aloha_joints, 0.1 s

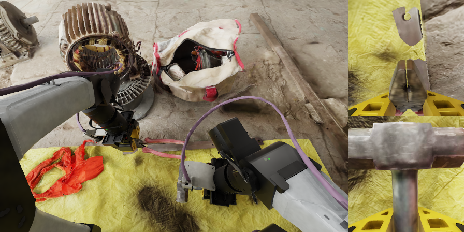R joints 26 62 36 -55 -17 -57, 141 -79 91, 2 32 -95, 100 -9 -1, 19. L joints -3 97 64 -61 20 -86, 267 128 81, -10 -33 -94, 99 -13 -6, 24. Camera 56 0 584, 52 1 -86, 1 -100 -1
[-0.060, 1.700, 1.111, -1.066, 0.343, -1.500, 0.26, 0.458, 1.076, 0.634, -0.965, -0.289, -1.003, 0.20]

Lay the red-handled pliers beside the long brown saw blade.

[-0.088, 1.657, 1.131, -1.064, 0.411, -1.545, 0.00, 0.458, 1.077, 0.634, -0.965, -0.289, -1.003, 0.00]
